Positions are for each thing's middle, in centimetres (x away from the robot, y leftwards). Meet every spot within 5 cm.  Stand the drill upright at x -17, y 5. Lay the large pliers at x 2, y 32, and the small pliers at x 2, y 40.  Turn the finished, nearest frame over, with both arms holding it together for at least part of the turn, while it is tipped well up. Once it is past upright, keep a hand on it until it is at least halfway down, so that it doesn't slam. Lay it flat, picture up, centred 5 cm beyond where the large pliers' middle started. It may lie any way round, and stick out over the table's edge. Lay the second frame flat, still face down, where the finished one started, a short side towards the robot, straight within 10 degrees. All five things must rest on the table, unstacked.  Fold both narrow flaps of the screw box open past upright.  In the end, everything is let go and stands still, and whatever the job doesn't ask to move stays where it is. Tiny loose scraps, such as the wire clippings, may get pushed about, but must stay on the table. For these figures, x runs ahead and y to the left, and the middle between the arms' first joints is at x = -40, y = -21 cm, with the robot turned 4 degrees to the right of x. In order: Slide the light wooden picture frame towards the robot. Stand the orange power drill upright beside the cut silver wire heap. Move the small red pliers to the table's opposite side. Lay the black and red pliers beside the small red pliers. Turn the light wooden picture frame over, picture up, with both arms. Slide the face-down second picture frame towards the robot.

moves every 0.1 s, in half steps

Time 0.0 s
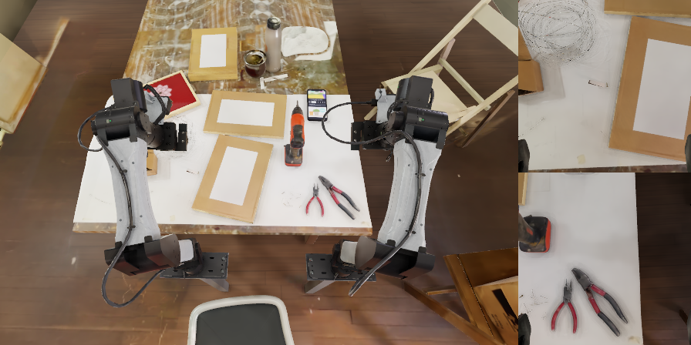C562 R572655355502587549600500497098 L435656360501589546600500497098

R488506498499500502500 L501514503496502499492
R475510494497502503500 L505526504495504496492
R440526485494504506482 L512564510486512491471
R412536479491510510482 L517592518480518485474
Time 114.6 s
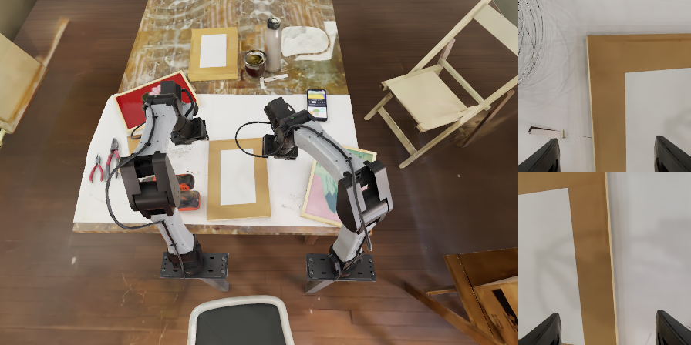C562 R509698370479595522598521501059 L444699388520595522598478504060

hold
hold
hold
hold
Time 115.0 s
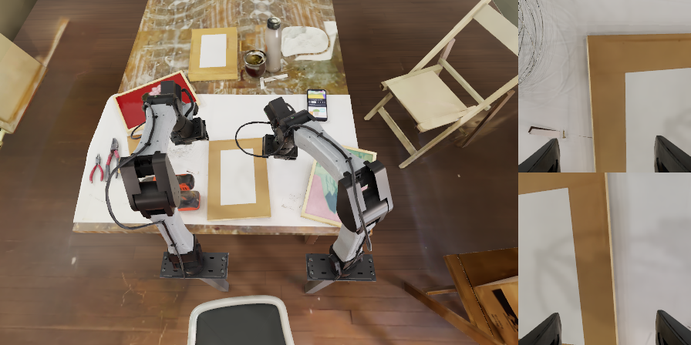C562 R509698370479595522598521501059 L444699388520595522598479504060

hold
hold
hold
hold
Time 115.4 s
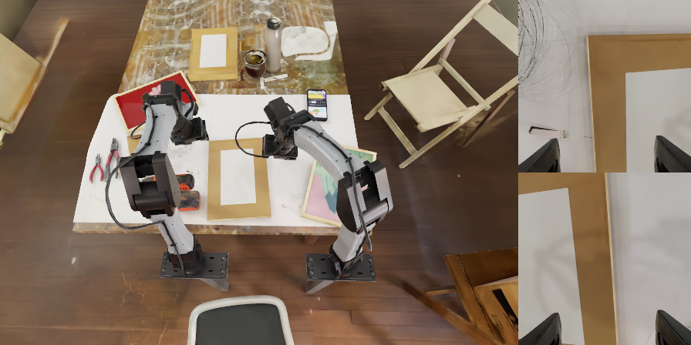C562 R509698370479595522598521501059 L444699388520595522598479504060

done
